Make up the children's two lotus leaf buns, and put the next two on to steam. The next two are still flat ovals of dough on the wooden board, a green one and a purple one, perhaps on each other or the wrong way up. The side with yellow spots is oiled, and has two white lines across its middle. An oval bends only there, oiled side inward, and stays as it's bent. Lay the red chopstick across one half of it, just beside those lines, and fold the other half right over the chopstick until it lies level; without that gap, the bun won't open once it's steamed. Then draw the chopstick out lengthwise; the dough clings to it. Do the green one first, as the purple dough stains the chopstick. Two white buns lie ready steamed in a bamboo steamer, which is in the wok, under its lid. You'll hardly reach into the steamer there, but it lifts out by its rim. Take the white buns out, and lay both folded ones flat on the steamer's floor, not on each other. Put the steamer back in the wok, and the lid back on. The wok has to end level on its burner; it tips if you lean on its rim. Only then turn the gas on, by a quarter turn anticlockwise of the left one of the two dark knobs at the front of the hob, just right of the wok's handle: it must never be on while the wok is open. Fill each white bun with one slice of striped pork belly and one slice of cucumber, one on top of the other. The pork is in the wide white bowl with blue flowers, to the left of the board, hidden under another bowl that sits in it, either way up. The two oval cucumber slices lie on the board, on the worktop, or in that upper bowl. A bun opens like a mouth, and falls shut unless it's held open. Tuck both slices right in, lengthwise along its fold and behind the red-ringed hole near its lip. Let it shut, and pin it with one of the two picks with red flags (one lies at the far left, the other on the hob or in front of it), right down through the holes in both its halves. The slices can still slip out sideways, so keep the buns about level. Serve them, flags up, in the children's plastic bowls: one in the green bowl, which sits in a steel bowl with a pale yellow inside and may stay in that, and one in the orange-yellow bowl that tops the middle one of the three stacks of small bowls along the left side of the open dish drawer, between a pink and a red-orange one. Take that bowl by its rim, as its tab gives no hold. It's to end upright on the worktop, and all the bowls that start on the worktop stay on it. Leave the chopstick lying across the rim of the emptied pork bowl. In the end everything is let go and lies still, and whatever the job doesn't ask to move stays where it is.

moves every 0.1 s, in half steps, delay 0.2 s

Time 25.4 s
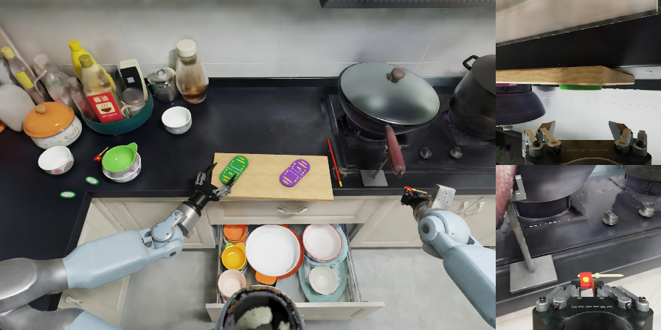C555 R632712372523563574595501469017e624629234 L487705393552504585415499552079e376663283

R449502486500494500490
R447500495500494500490
R435502496500492500490
R421502497500490498490
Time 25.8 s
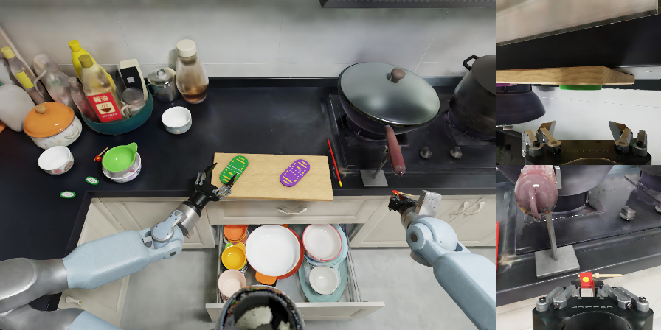C555 R620713369519563575597502474017e623628232 L487705393552504585415499552079e376663283

R448506497498494498490
R446504499498494500490e507506513
R436502500500492500490e510506519
R420504501500490500490
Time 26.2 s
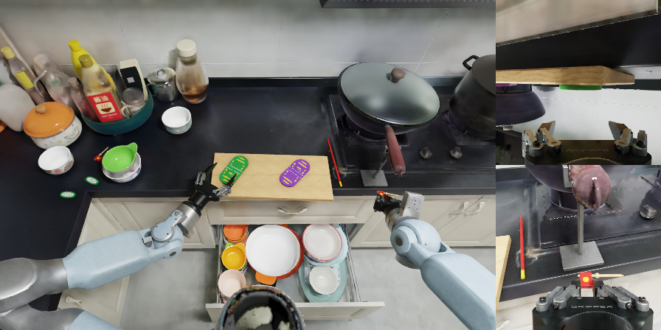C555 R608712369516563576598501478017e623628234 L487705393552504585415499552079e376663283

R448506499498494500490
R446506499498492500490
R436504500500492498490
R424504499500490498490
